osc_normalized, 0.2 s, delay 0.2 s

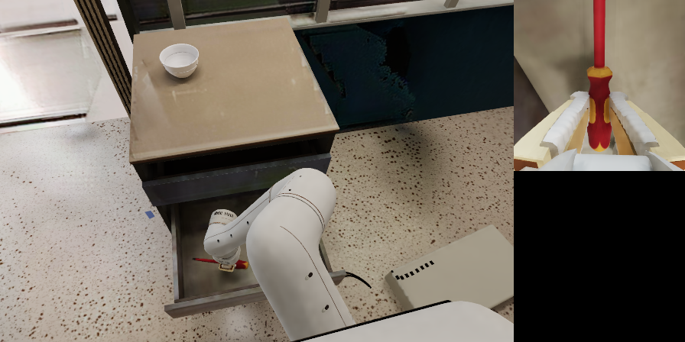R 515 60 -396, 2 -1 -100, 93 -36 3, 21. Camera 152 48 669, 56 -13 -82, -23 -97 0

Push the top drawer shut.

[-0.003, 0.001, -0.066, 0.003, 0.003, 0.002, 1.00]
